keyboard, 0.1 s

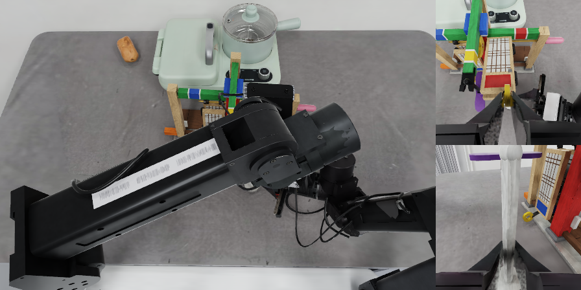R 82 629 276, -90 28 32, 34 0 94, 12. L 75 443 261, 6 76 64, 100 0 -9, 6. Camera 702, 0 87 49, 100 0 0

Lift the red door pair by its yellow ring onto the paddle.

R> a1 x12 L> x6
